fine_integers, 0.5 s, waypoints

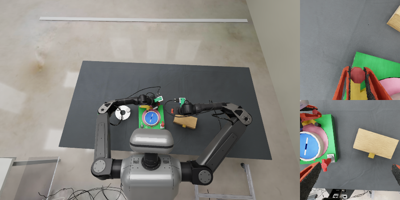R 356 -190 297, 25 -1 -97, -2 -100 0, 97. L 485 -51 106, 19 -55 -82, -95 -33 0, 18. Camera 78 5 1225, 37 1 -93, 3 -100 0
35619,-18971,29691,31113,-351,4018,9740,48476,-5078,10606,21980,-15663,6978,1833

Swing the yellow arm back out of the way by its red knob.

35624,-18961,29692,31123,-353,4026,9740,51391,-4268,10611,23608,-13919,7439,1294
